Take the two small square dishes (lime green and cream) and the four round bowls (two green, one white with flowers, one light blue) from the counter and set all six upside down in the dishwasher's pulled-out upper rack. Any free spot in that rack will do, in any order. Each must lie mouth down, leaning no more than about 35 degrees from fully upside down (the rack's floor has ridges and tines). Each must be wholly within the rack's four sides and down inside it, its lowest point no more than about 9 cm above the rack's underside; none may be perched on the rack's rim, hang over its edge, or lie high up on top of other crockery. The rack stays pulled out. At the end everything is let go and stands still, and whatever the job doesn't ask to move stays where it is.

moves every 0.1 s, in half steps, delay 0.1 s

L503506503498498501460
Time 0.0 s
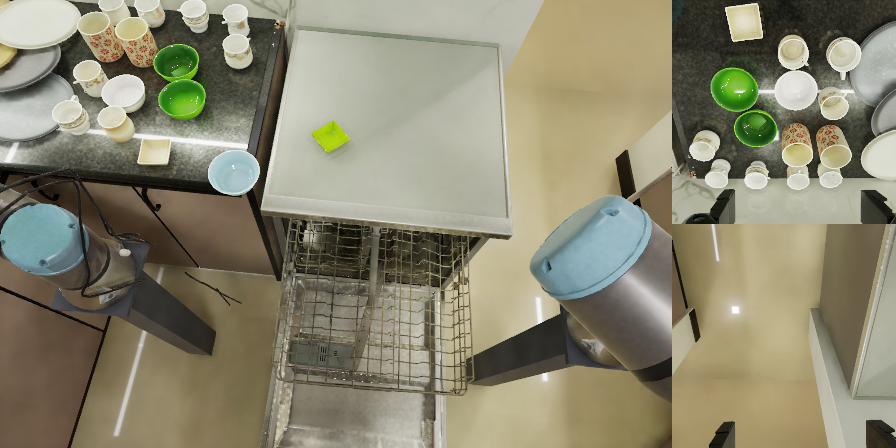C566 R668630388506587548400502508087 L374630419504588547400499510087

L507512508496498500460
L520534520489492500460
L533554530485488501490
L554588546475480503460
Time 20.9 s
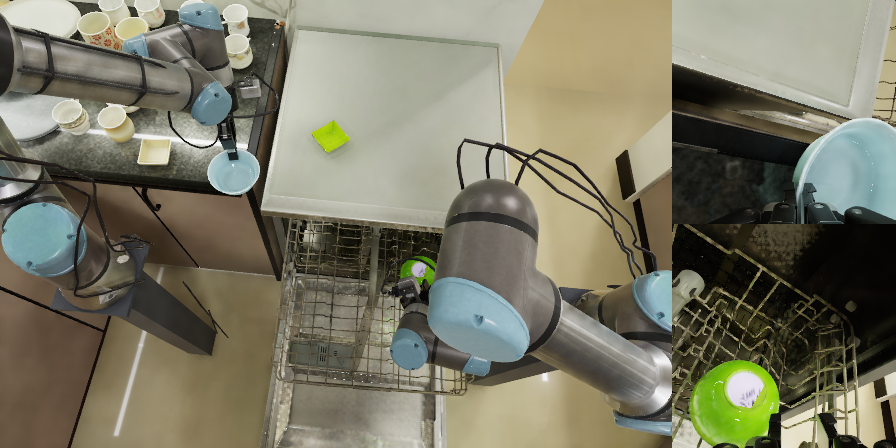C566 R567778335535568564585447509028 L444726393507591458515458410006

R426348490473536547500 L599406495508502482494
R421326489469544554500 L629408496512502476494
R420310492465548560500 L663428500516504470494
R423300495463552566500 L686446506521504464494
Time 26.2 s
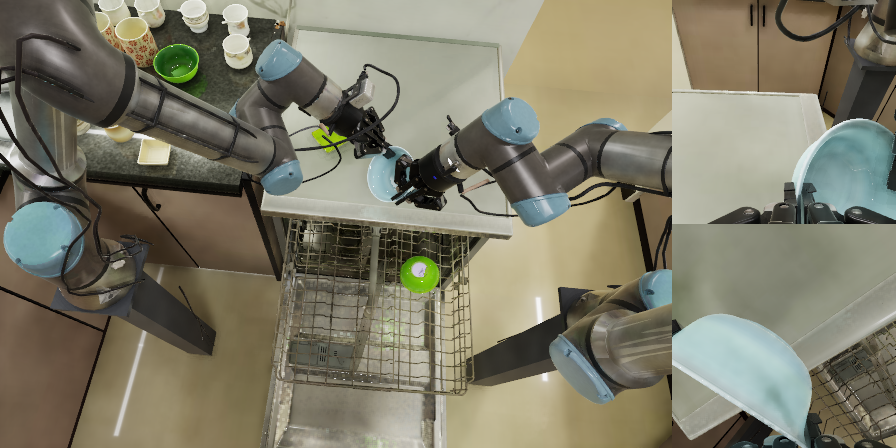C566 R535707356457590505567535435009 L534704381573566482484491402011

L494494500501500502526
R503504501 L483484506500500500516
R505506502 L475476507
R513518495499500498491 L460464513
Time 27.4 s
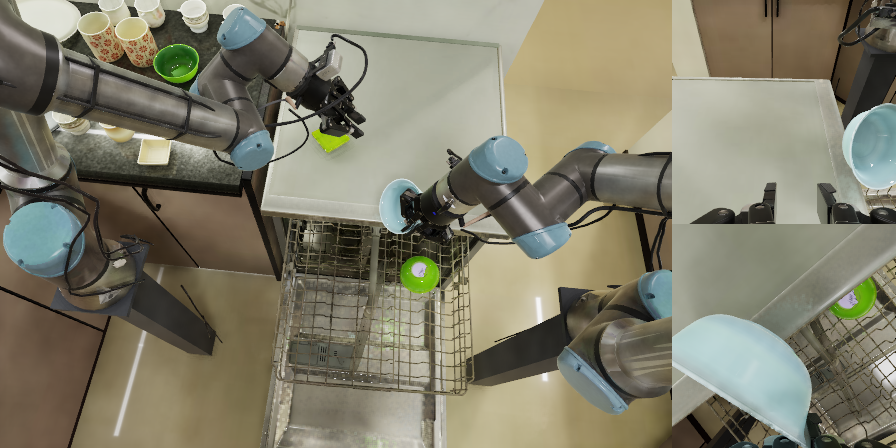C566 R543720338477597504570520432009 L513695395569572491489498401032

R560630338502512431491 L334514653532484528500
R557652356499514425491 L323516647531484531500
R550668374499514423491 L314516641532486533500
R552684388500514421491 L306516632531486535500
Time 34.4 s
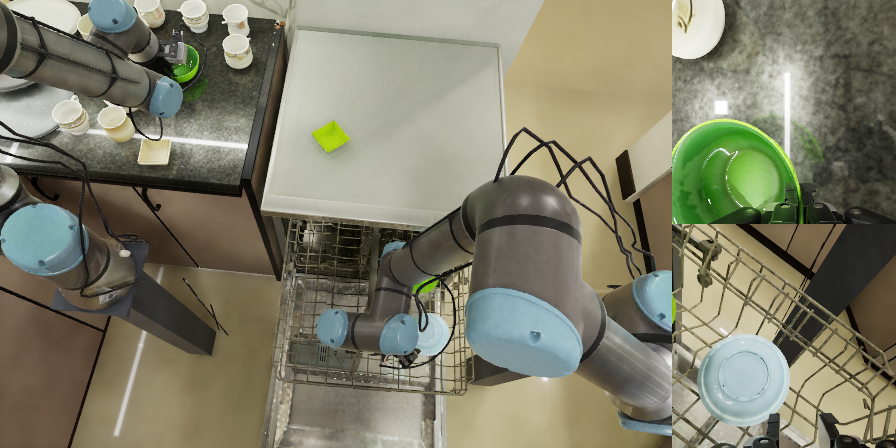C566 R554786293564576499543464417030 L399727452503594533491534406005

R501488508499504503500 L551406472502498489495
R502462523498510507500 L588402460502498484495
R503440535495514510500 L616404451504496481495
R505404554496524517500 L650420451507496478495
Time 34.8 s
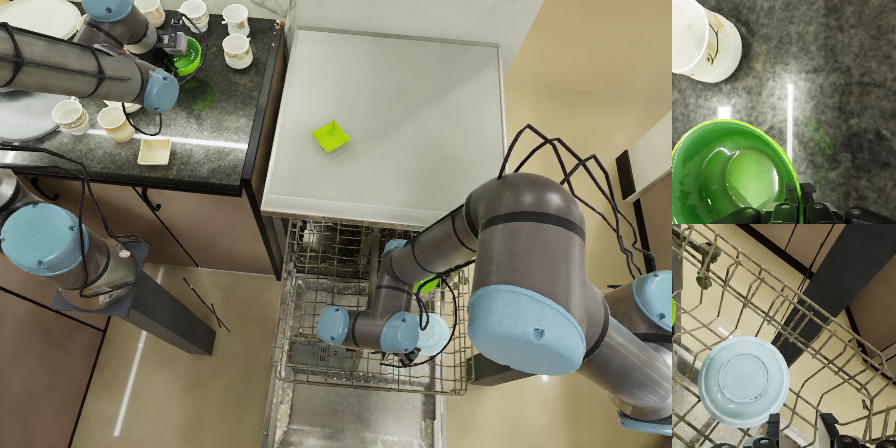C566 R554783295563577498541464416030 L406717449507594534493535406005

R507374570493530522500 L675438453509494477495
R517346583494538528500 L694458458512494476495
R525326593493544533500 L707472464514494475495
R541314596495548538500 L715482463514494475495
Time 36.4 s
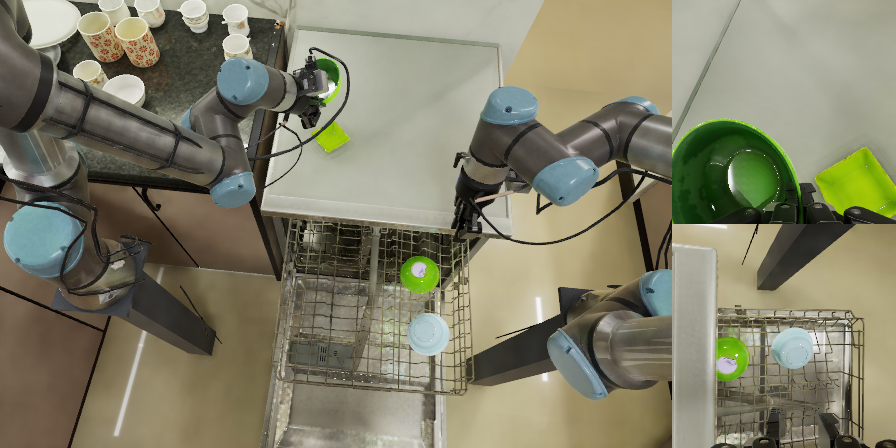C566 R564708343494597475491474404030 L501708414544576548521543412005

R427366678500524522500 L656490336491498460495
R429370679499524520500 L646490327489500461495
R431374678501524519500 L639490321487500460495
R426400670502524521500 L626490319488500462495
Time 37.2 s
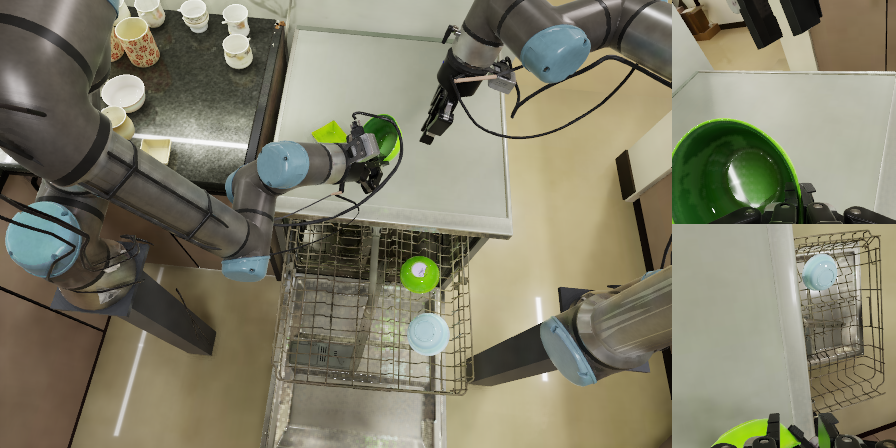C566 R545684383472594478477472407030 L532707374565564542532527409005

R406556574500520517500 L541494422492500484495
R425554550501514513500 L526494451496500489495
R442546533499510509500 L515496471498500494495
R463532521500506506500 L507496485
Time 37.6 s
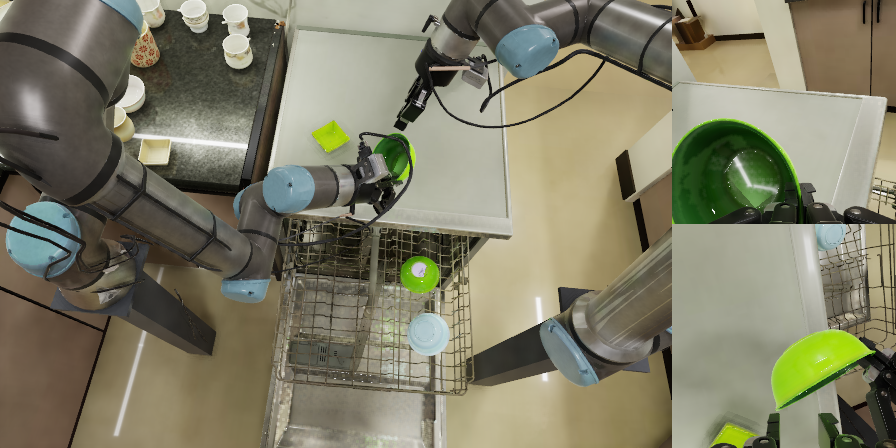C566 R535690392465592481472470409030 L537707366569561540533523408005

R479520512 L503496492
R488510507 L502496495
R494506502 L501496497
R498504501 L501496497
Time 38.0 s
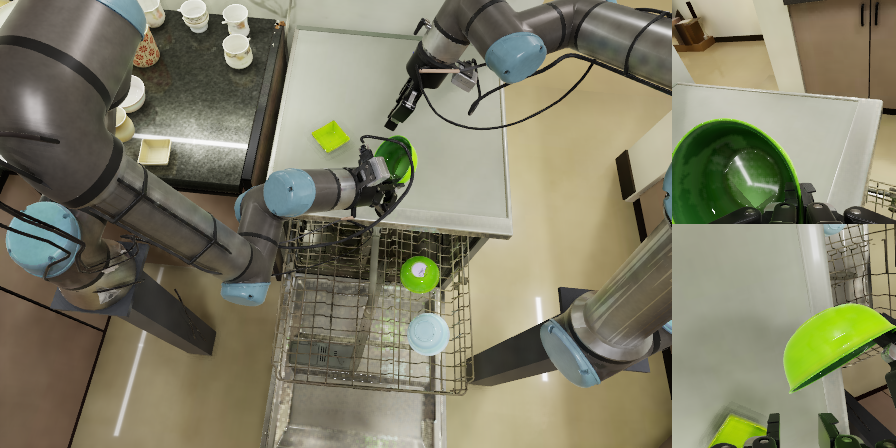C566 R532692393463591482471470409030 L538707365569561540533523408005

hold
hold
hold
hold
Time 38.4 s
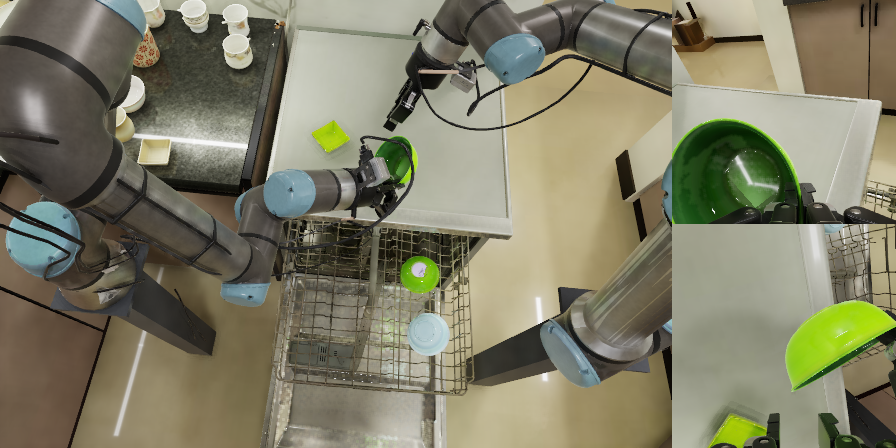C566 R532692393463591482471470409030 L538707364569561540533522408005

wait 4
R501506497
R500512496
R501532491503498501500
R499548485503496503500
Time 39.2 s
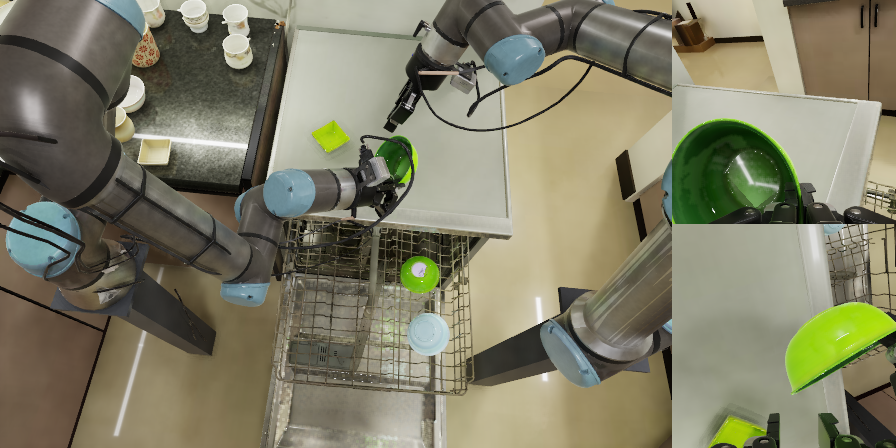C566 R532693393463591482471470409030 L538706364569561540533522408005

R495562482503496503500
R492570479503496503500
R488566481
R487562483
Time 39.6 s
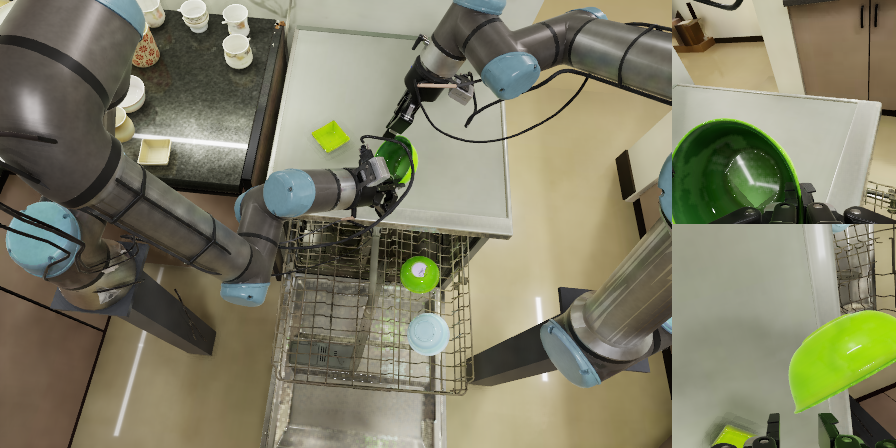C566 R532701391462591482473471408030 L538706364569561540533522408005

R489548487501500502470
R492536490501500502470
R493522492501500502470
R496514495
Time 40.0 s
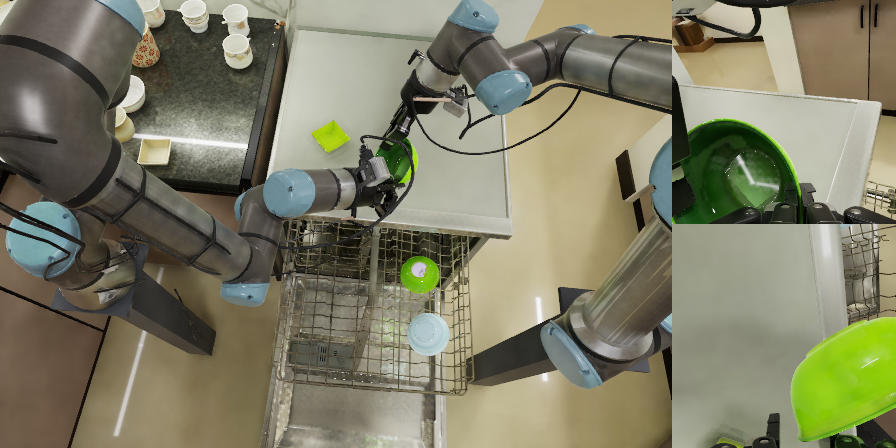C566 R531706389462591483473471408022 L538706364569561540533522408005

R497508497500500500478
R499504496500500500491
R499504496500500500492
R499502496500500500492
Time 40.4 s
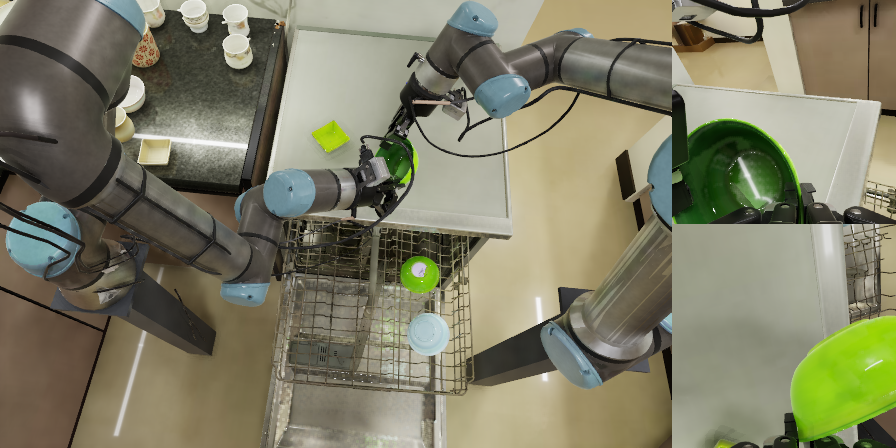C566 R530707389461591483473471408008 L538707364569561539533522408005

R499502496
hold
hold
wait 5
L498498501499500498527
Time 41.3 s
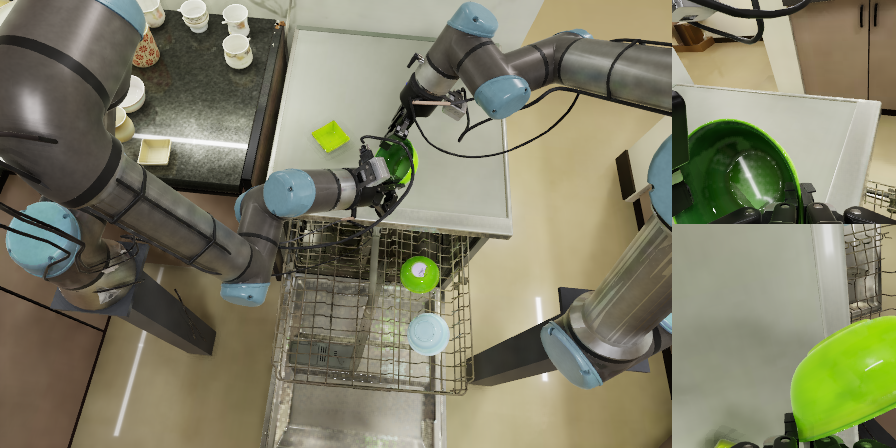C566 R530707389461591483473472408008 L538707364569561539533522408005

L498498501499500498527
L495494498499500498527
L492492497500500500527
R503502501 L481484488500500500516
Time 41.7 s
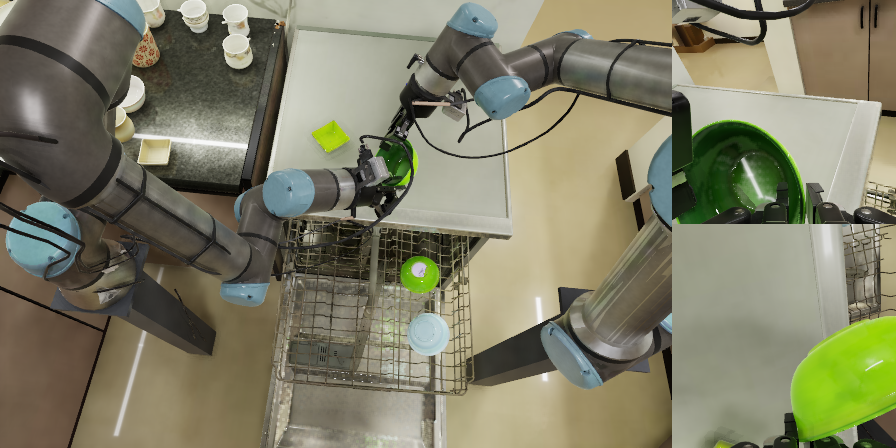C566 R530707389461591483473471408008 L537707365569560540533522408031

R504504500 L471472481
R517512494 L460462473
R527520487 L449454468
R546530463 L447452467
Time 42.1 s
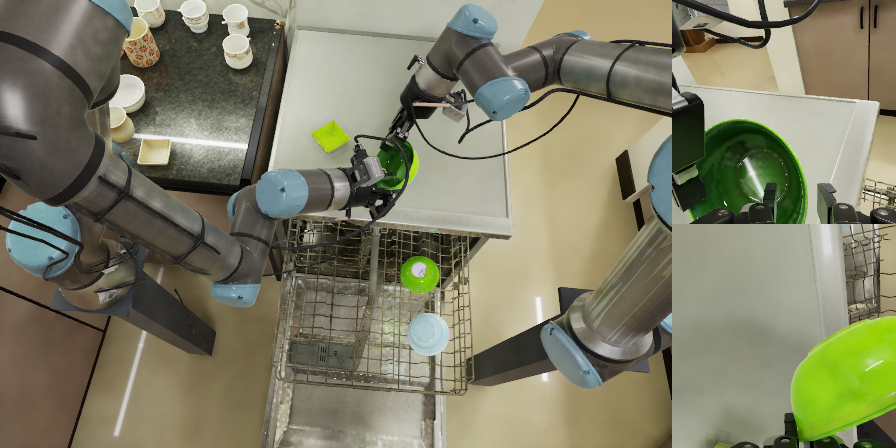C566 R531708388462591482473471408008 L533703363569560540533523408032

R560534443 L447452467
R576542407501500497492 L458460473
R585544380 L466470479
R592548354 L479484491497500503500
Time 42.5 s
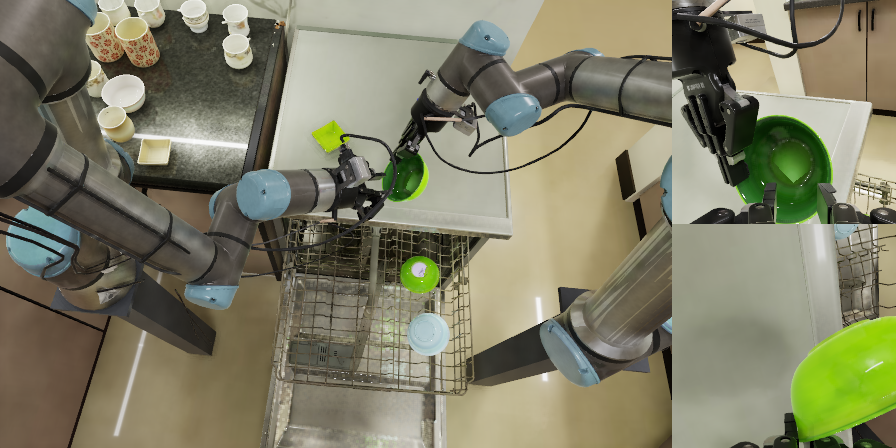C566 R540713378462591482473471408008 L527698359569560540533523408032

R596552335 L490494502496498506500
R591558328501500491492 L495510527491494516500
R585564329501500487492 L500522549485490527500
R564578341500502472492 L496534585475484542540
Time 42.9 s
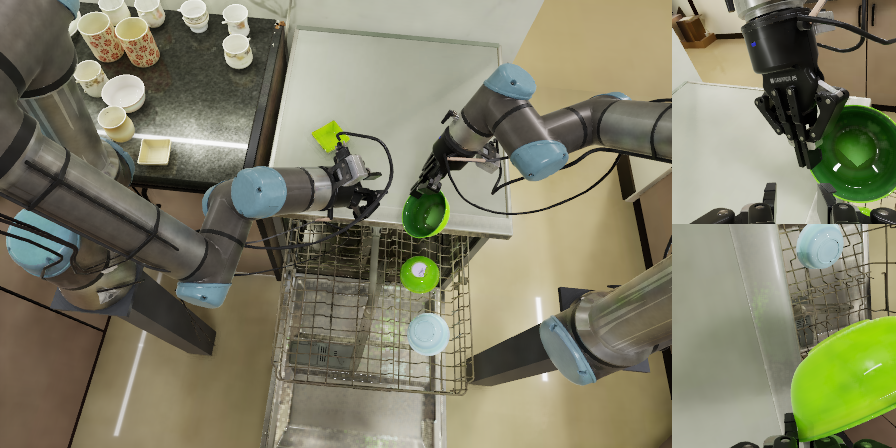C566 R550719360464592483473472408008 L526698361566564540533522408032

R546588352498502460492 L487540612465478554540
R517604370499502441492 L466536635453472563540
R495614386499502425492 L444528650445466568540
R472628397510502413492 L418514651439460566540
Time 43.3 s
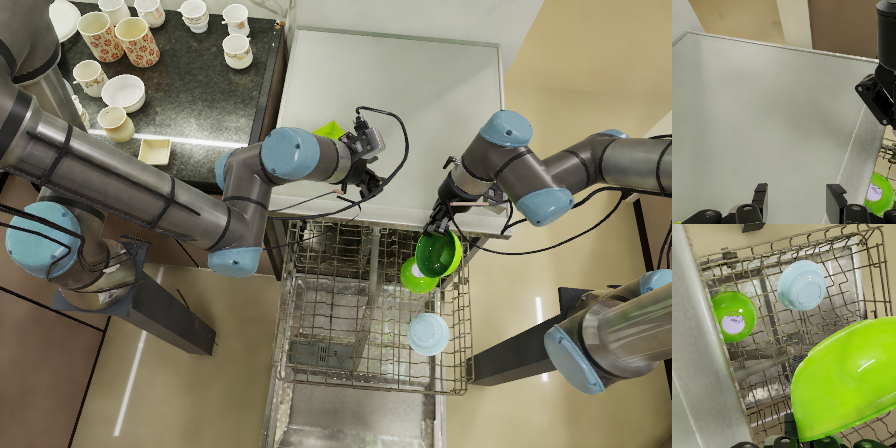C566 R555731342482596481467476409008 L525704374545583534537517409060

R452634409520502407492 L400502647437458565528
R437642408538498409492 L392506633442460554515
R428644406550496412492 L393512622446464549515
R421646404562490421492 L405536609457470538506
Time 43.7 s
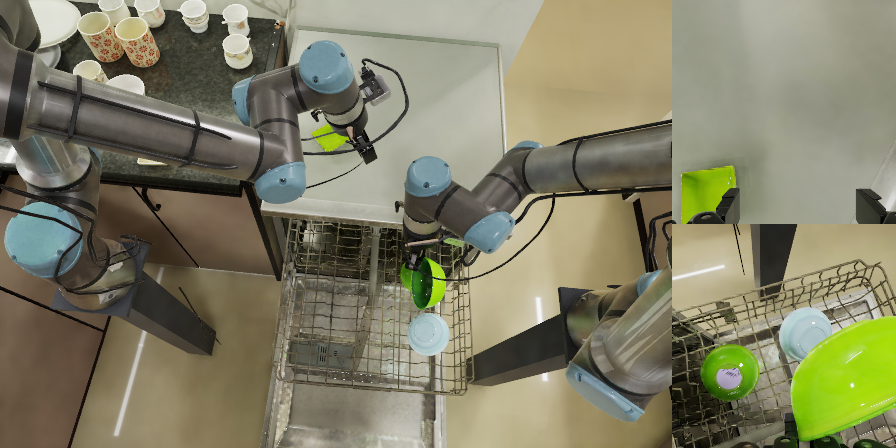C566 R549747331520597489461498408008 L513705392517597517550506413087

R415646402569488429492 L418556600466476528500
R414646409569486435492 L435576589476484520500
R414644415567484440492 L448590582482488515500
R417642429558486444492 L461586571487492511500
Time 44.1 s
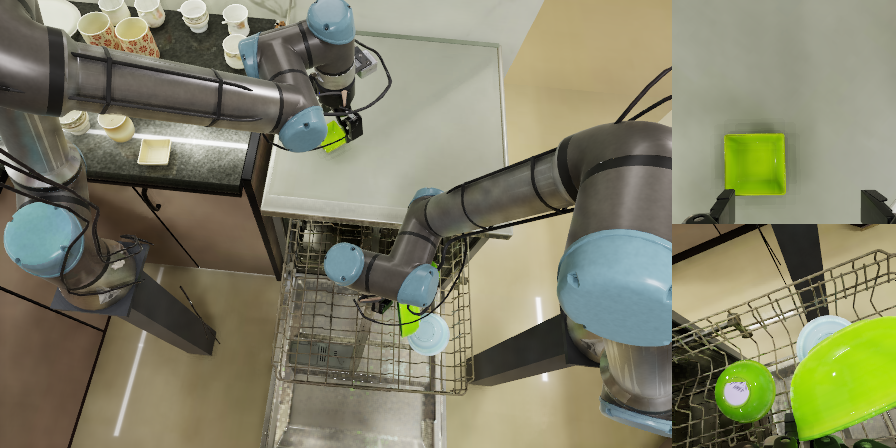C566 R539764319549586516471534411008 L504712404504600504557501418087

R420638441550490447492 L469580559490494508500
R425632454541494450492 L478562545494496507500
R430626462535496452492 L486544531
R440610472527498458492 L493528520
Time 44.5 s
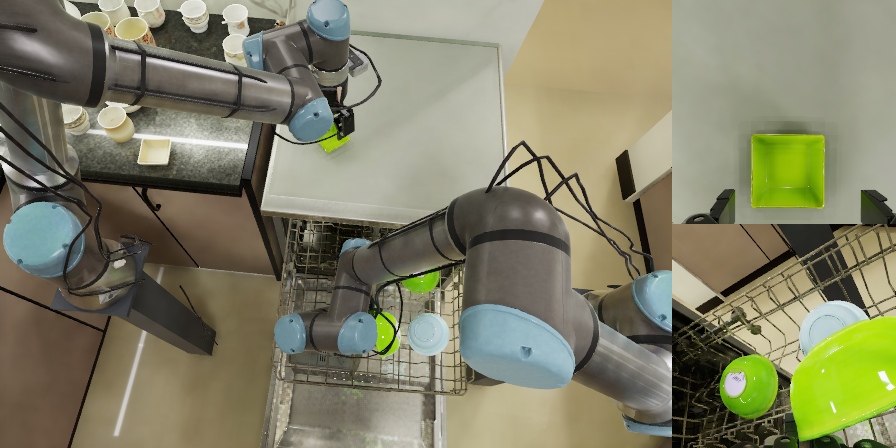C566 R530781313565568534484556419008 L500721411500600501559500419087

R448594477523500464492 L497516510
R462570485515500473492 L500508504
R472550489512500481492
R483532494506500487492
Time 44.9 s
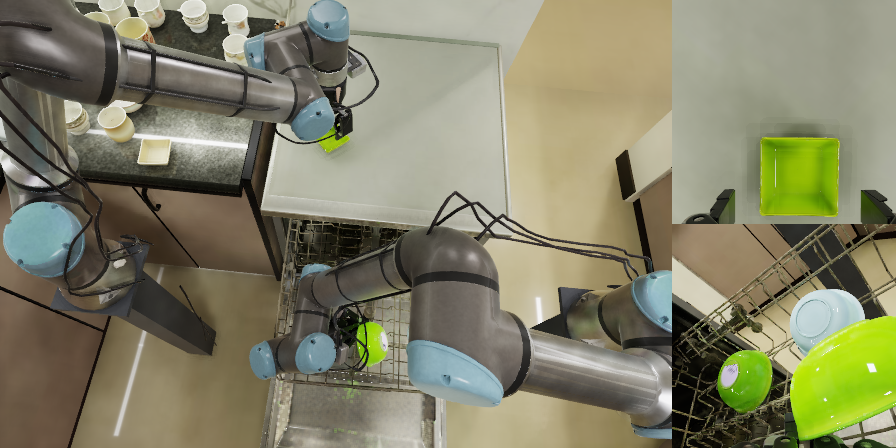C566 R523792310575554539493565424008 L499723412499600500559501420087

R490518497503500492492
R495510498
R497506499
hold
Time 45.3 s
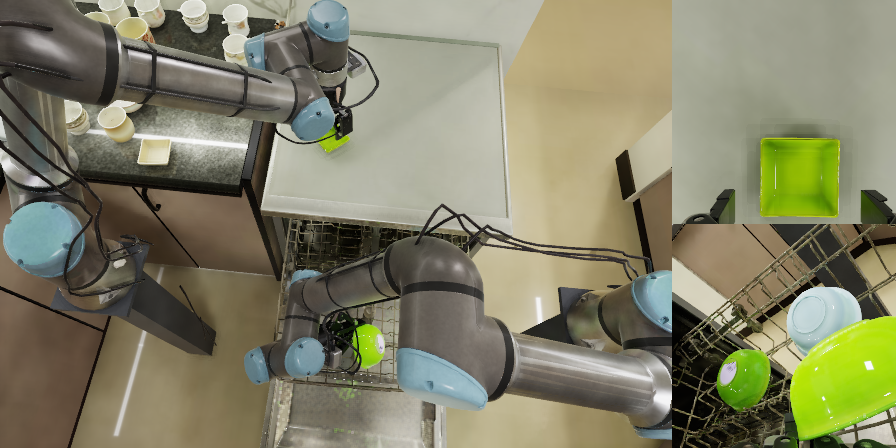C566 R523794310576552540495566425008 L499723412500600500559500420087

hold
hold
hold
hold
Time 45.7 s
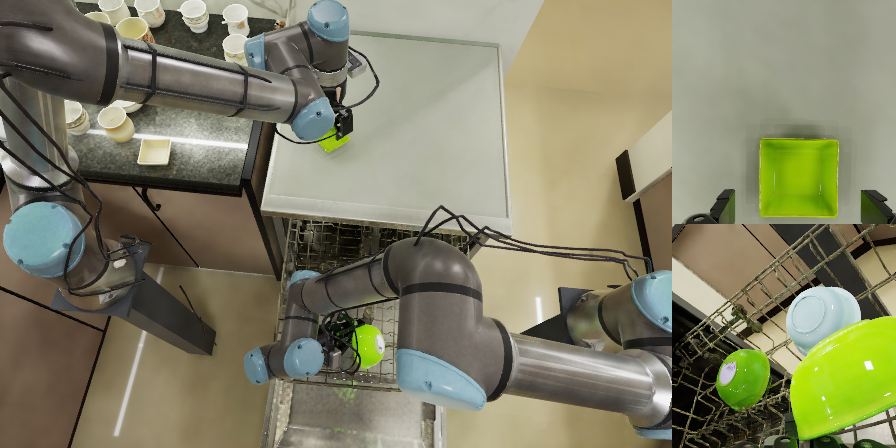C566 R523794310576551540495566425008 L499723412500600500559500419087

hold
R500504500 L500504500
R502508499 L503510501
R502522499 L506526500
R502534499 L508542499500502500500
R501540497 L510554498
R501544497 L507562497
R501538497 L506562498
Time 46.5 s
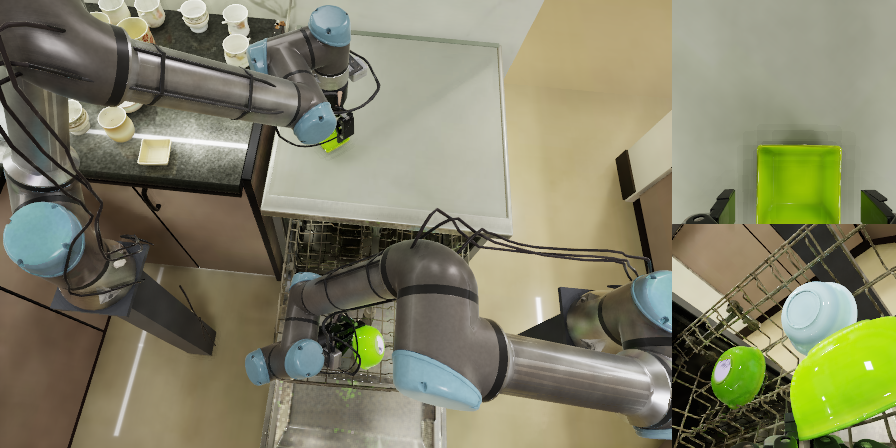C566 R523798309576551540495566425008 L501728413500600500559500419087

R502530499 L503558497
R497518499501500502524 L501544497
R492508497499500503524 L501534497
R480494493498502505524 L499522498
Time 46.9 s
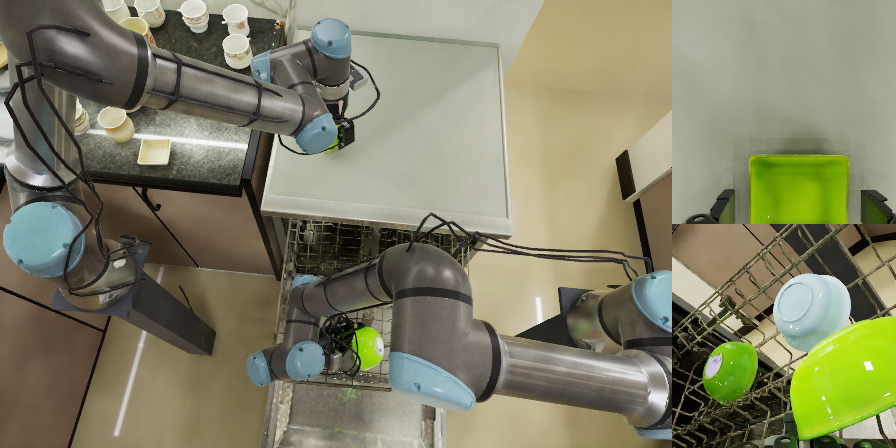C566 R523801309576551540495566425008 L501734413500600500559500419087

R468484489497502508524 L499514498
R453472484497510508520 L499508496500502500460
R439462480497514508505 L499504496500502500460
R429442478492520514500 L499502496500500500460
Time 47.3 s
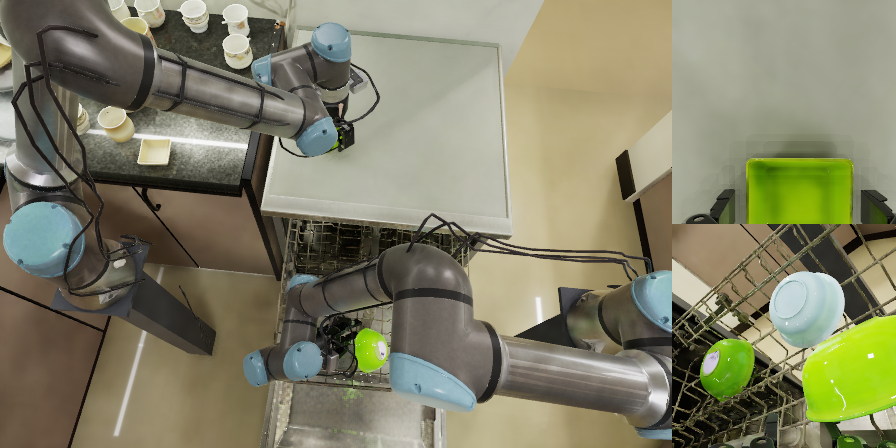C566 R519800308575554538492565424032 L501736413500600500559500419087

R426426475488522519500
R428408474482520531500 L499500498500500500460
R432396474475514542500 L499500498498500501460
R447408478477510541500 L500500500498500501460
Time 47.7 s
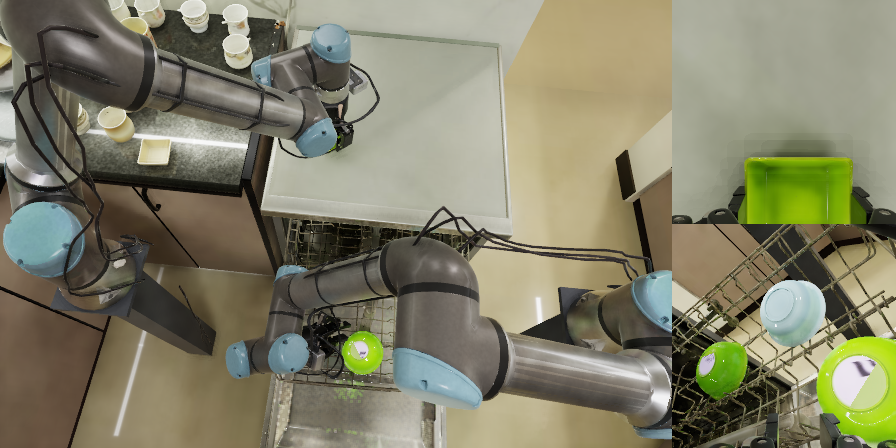C566 R510790304572564528478558421031 L501736412500600500558500419071

R461422483479504536500 L499500498498500501460
R474446488487502527500
R485466495491502516500
R490480497495500508500
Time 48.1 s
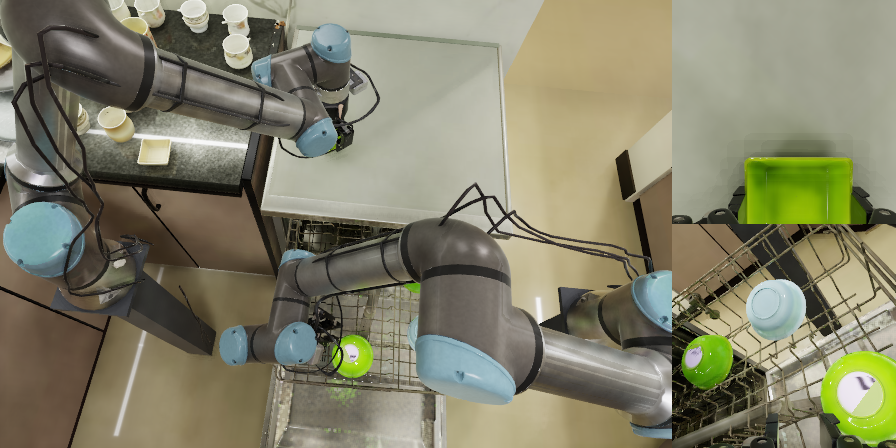C566 R506783303564574522471550418031 L501736412500600500558500419071

R496488500
R498494501
R498494501
R498496501
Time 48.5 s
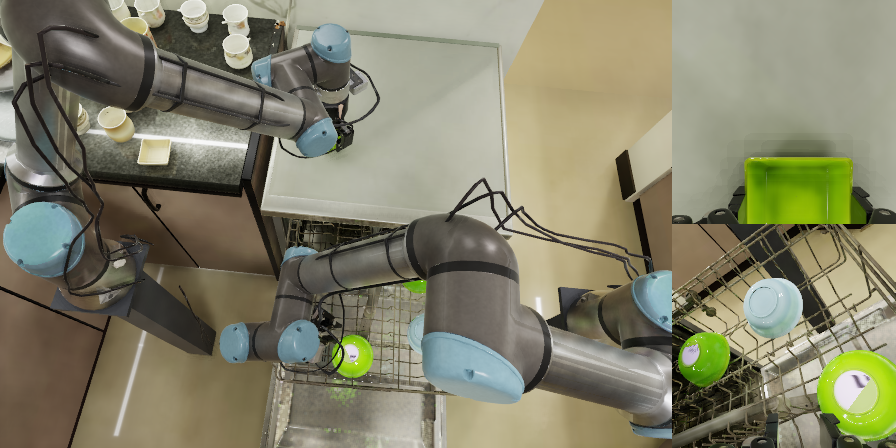C566 R506782302563575521470548418031 L501736412500600500558500419071

hold
hold
hold
hold
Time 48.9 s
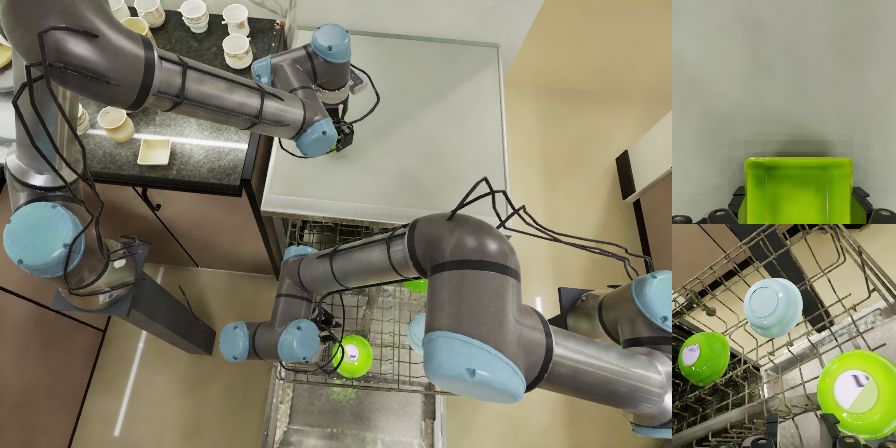C566 R505781303563575521470548418031 L501736412500600500558500419071

hold
R501496504501500504540 L498494501
R500492506501500508540 L498488501
R501474519502496521540 L500466496
R502456529501494532540 L503444490499498496490
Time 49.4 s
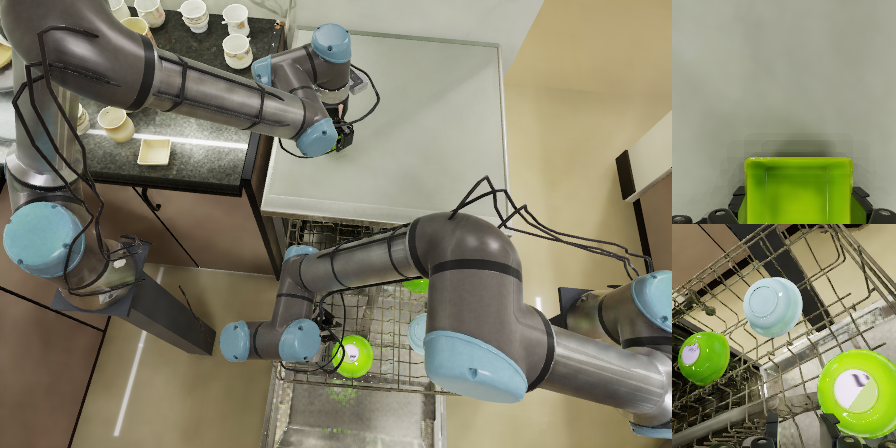C566 R506780303560577522469547418046 L501735412500600499558500419071

R509426546502488551540 L515410473494496489490
R515400556503484565534 L523384455492492484490
R529370566508480578520 L545374434487486473490
R542350570511478586516 L563372418483480461490
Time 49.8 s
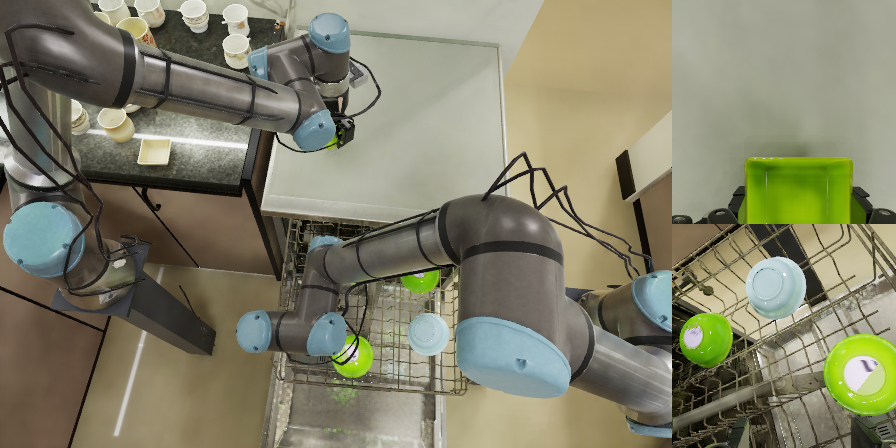C566 R507769310537589525462539416079 L504724407506600496560493421071

R559334572515478589512 L589390415480470448490
R574326570516478588505 L615408415478462436490
R582328576516482588500 L633426423475456424490
R586332581512484587500 L647440431472450414490
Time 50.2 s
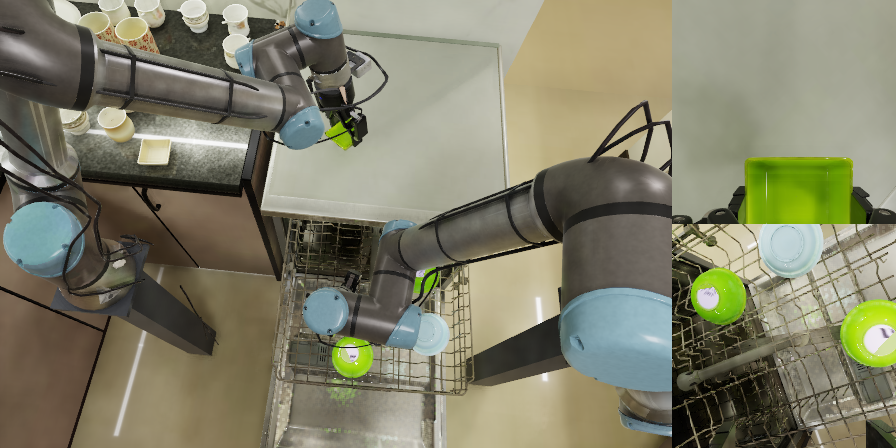C566 R513752317505595532458530415087 L514714398527596491566475430071

R584336592508486589500 L639440432465450408490
R580340604504486588500 L627438430460450406490
R577338606506484590500 L595424419453456405490
R575334606510482588500 L566410409446464403490
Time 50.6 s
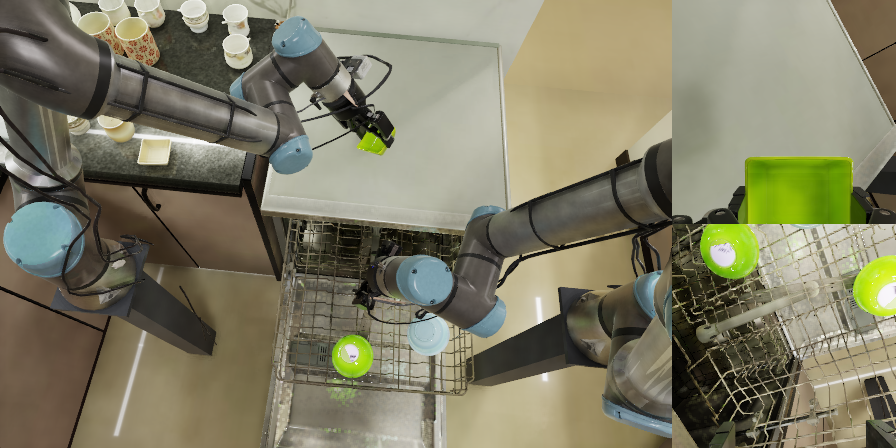C566 R522733329468589532454515413087 L532707390563577489563441450071

R572326594519480585500 L524396395440474405490
R569318585527480582500 L488386385438484404490
R556318575532482580500 L451384377438494410490
R542320572536484578500 L426384374440502416490
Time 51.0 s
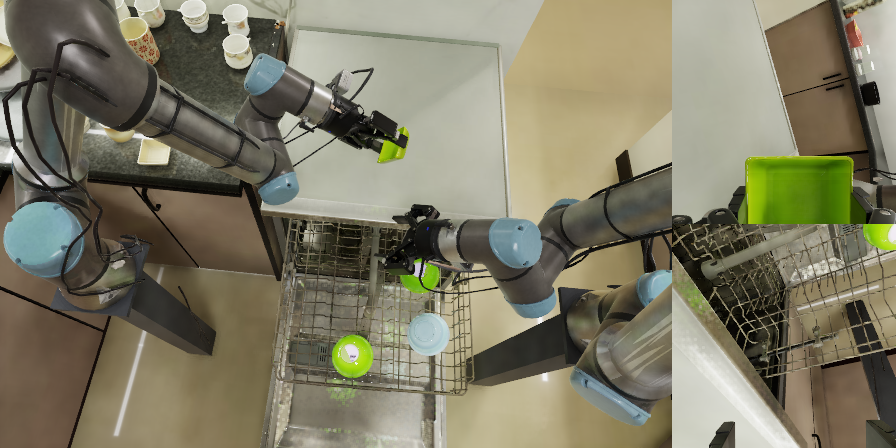C566 R530712341437569534457505410087 L535695378589542483537411474071

R522332569532484580500 L416398386447506428490
R504342571531486580500 L412412399456510440490
R493366567524482581500 L428434425467510457490
R489384562522480579500 L444454444476508471490
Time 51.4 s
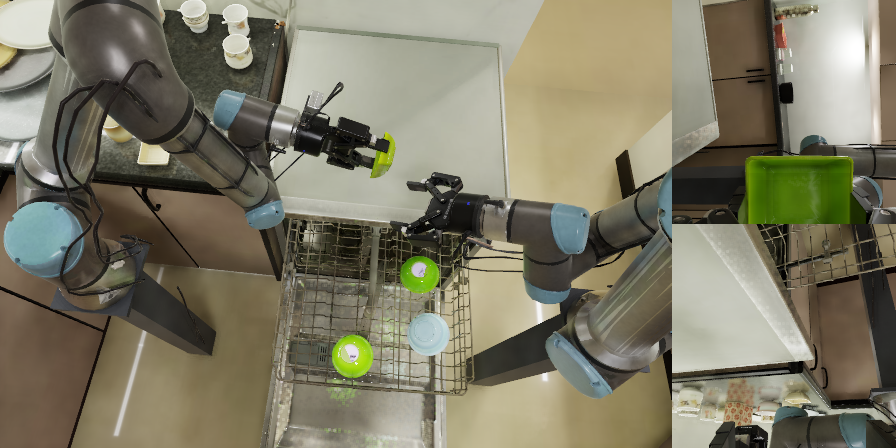C566 R532690351414535537462502408087 L525682363597507475506400495071

R493414548519478572500 L466470466485506482490
R498436535517478562500 L480484480492502490490
R503462520513480546500 L490490491496502495490
R504480511510484532500 L496496495
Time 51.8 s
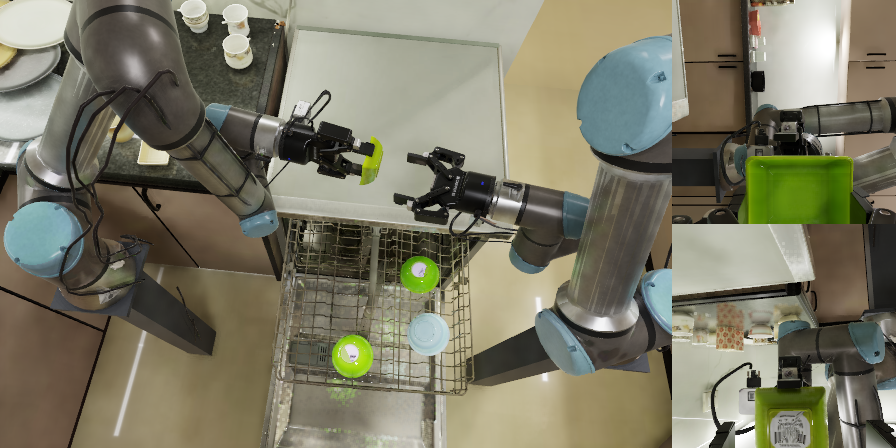C566 R531680357405507530469499405087 L521679360596501473501400500071

R504492505507490519500 L500498500
R503498501504494509500 L500498500
R502500499502496506500
hold
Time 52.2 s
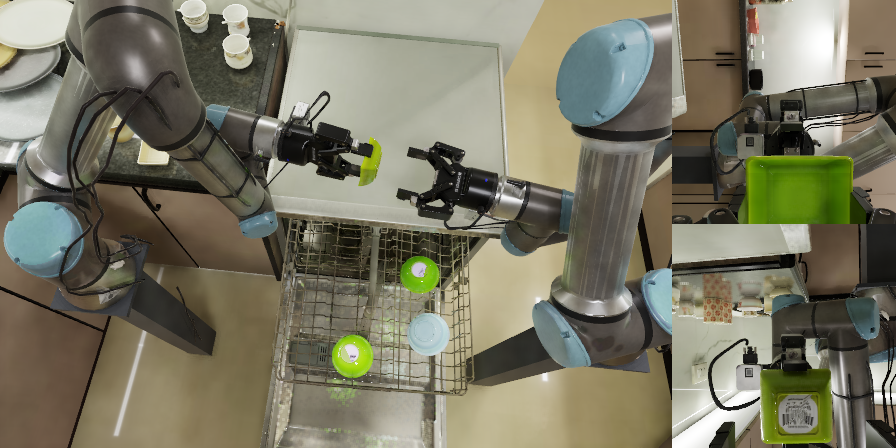C566 R531679357404500527473500404087 L521679360596500473500400500071

hold
hold
hold
hold
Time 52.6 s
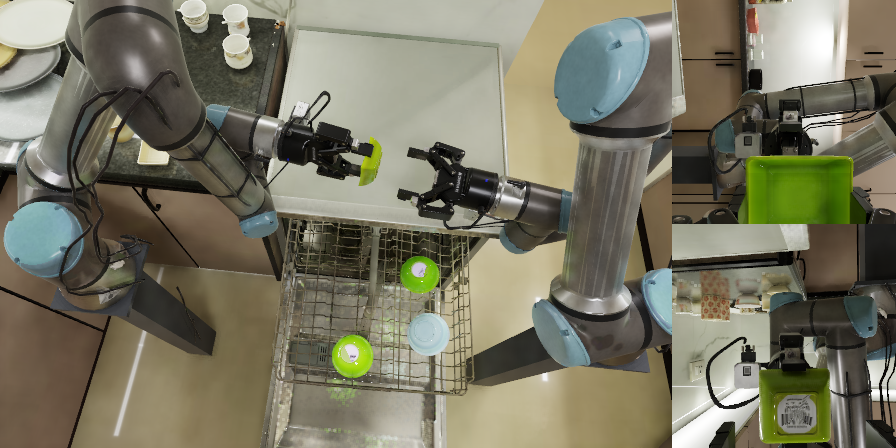C566 R531679357404500527473500404087 L521679360596500473500400500071

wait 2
R494500502
R489500504
R469498508504502499500
R451496512
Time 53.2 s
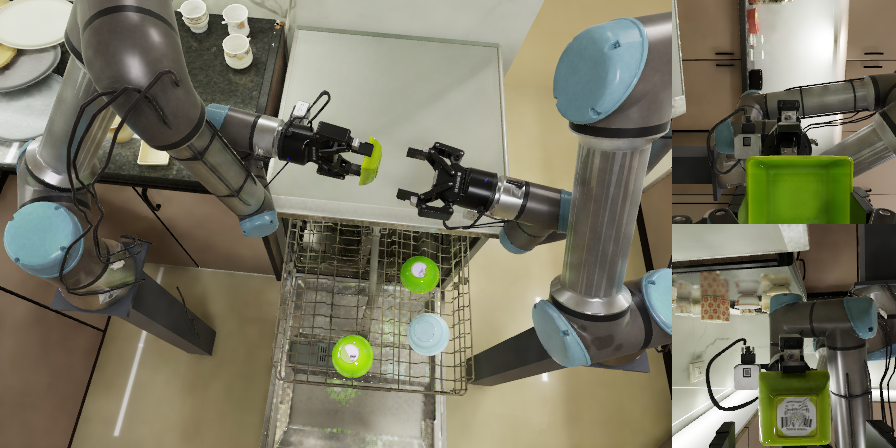C566 R530679358404500527473500404087 L521679360596500473500400500071

R437496515506502498500
R429496516
R431496516
R434496517
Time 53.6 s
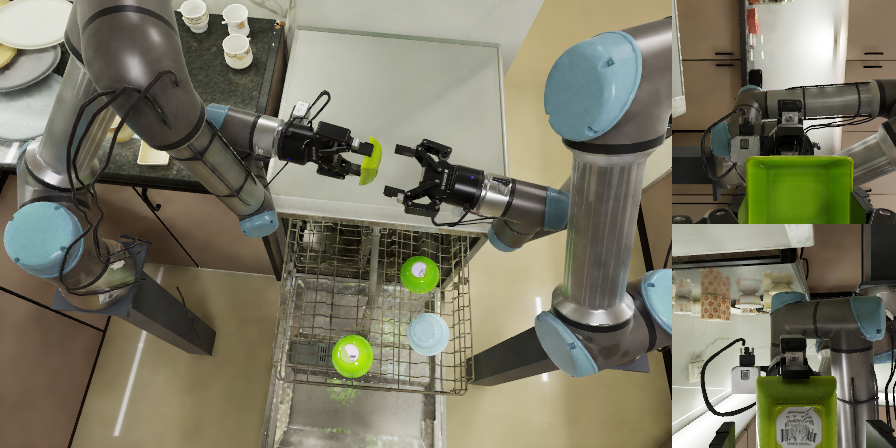C566 R523679359404500527473501404087 L521679360596500473500400500071

R441496514
R447496514
R459496509
R469496508
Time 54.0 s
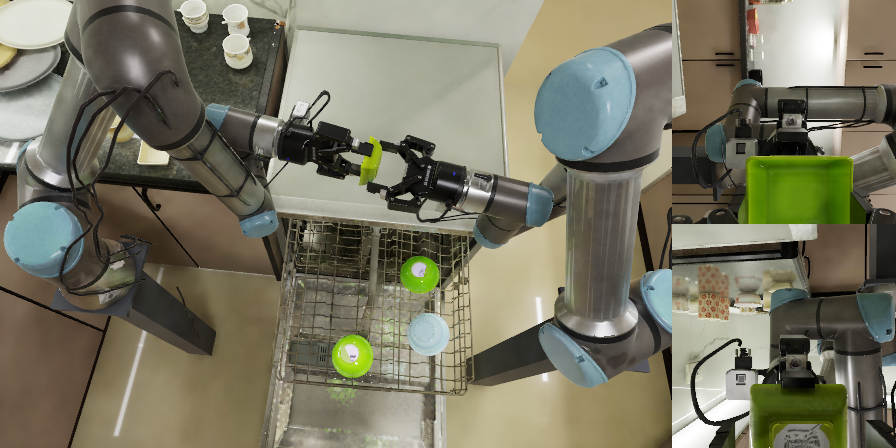C566 R516679361404500528472502404087 L521679360596500473500400500071

R481496505503500501460
R488496502503500501460
R494498500503500501460
hold
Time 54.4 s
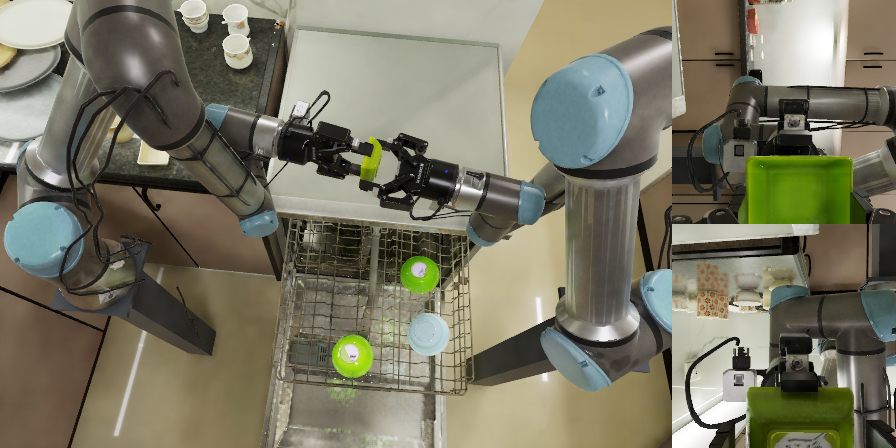C566 R514679362404500528472502404080 L521679360596500473500400500071

R497500499500500500460
R497500499500498500460
R497500499500498500460
R499500498500498500460
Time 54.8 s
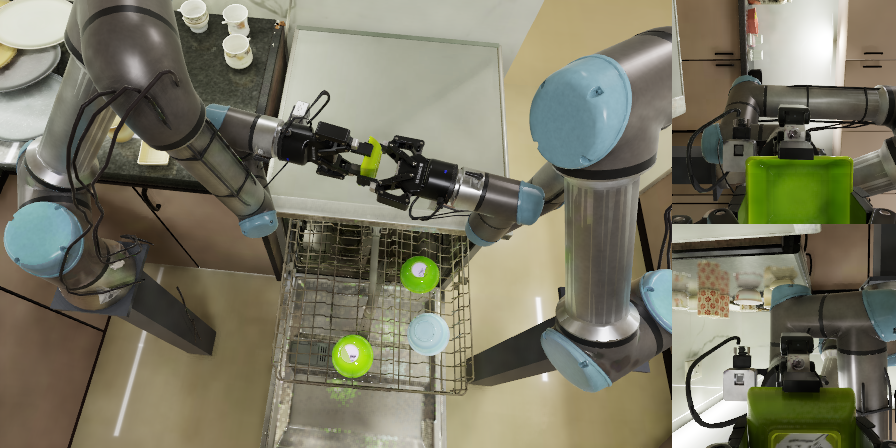C566 R514679362404500528472503404070 L521679360596500473500400500071

hold
hold
hold
hold
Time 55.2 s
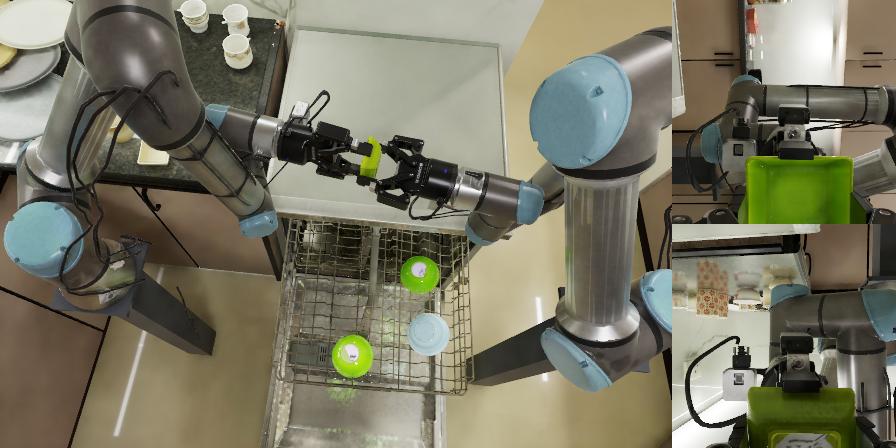C566 R514679362404499527473503404070 L521679360596500473500400500071

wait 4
L501502502500500500517
L499502503500500500517
L496502501500500500517
L493502503500500500517
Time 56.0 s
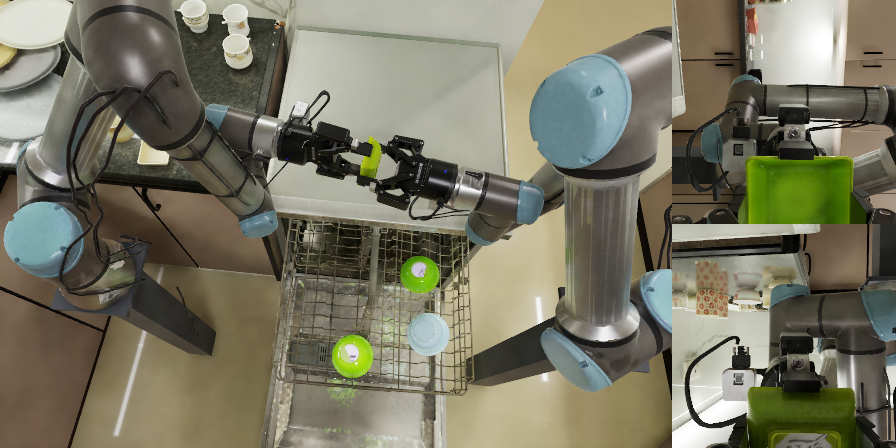C566 R514679362404500527473503404070 L521679360596500473500400500080

R504500499 L479500508500500500516
R508500499 L468502510
R511508494499502496490 L449502517
R515516490498502494490 L435500525501498502500
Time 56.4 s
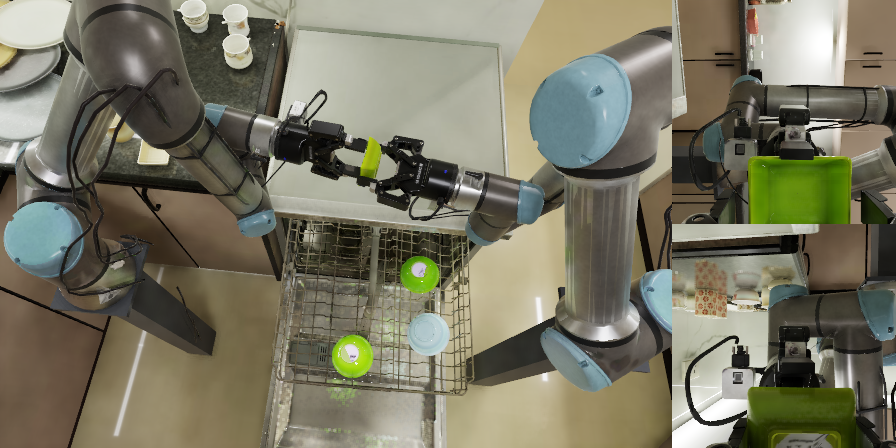C566 R514679361404500527473503404070 L518679361596500473500400500088

R509542479495504487490 L429500544501494508500
R501566474492506479490 L427500562503488514500
R485604461490506468490 L433504594504480528500
R470634449485506456490 L439508622507474540500
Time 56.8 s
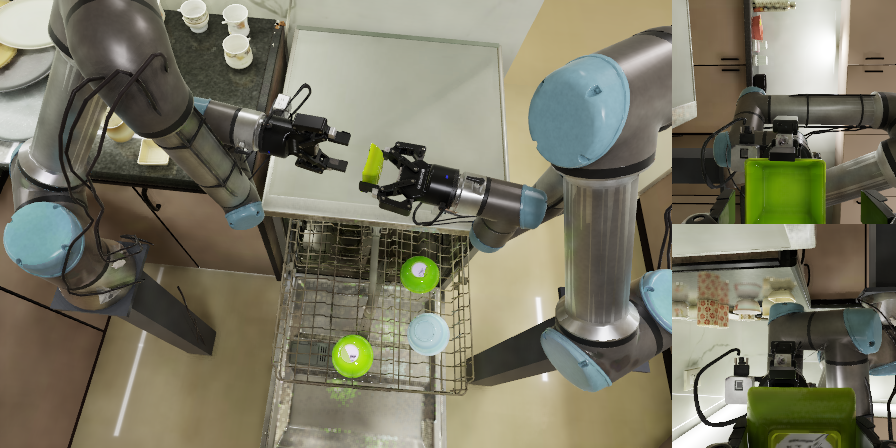C566 R515684359404506529472502404070 L510680367597504476504400499088

R461662436488506447490 L437518648511466556500
R458680424489504438490 L431526668511462569500
R465692413493502432490 L405536667512460577500
R473698406498498428490 L380546661512462583500
